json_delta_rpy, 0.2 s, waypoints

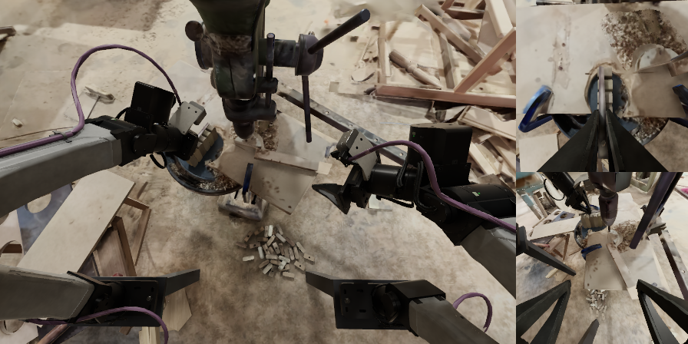R 264 -166 168, 38 70 -61, 84 -53 -9, 88. L 386 161 72, 44 -25 -86, -51 -86 -2, 9. Camera 96 -15 612, 35 0 -94, 1 -100 1

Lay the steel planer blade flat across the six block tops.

{"right": {"position": {"x": 0.0, "y": 0.2, "z": -0.1}, "rotation": {"roll": 0.0, "pitch": 0.1, "yaw": 0.0}, "grip": 0.99}, "left": {"position": {"x": 0.3, "y": -2.7, "z": -4.9}, "rotation": {"roll": -0.4, "pitch": 0.5, "yaw": -1.5}, "grip": 0.00}}
